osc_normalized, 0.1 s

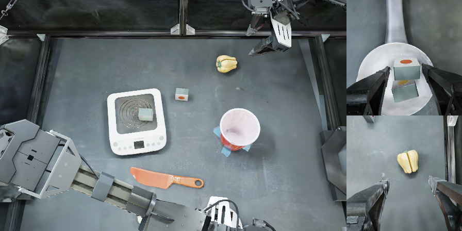R 304 -184 136, -1 54 -84, 100 1 -1, 59. L -180 -98 32, -7 -39 -92, -99 16 1, 47. Camera -200 22 823, 39 0 -92, 1 -100 0

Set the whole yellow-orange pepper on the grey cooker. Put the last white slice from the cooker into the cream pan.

[0.000, 0.000, 0.000, 0.000, 0.000, 0.000, -1.00, 0.002, -0.004, 0.020, -0.005, 0.000, -0.003, -0.55]
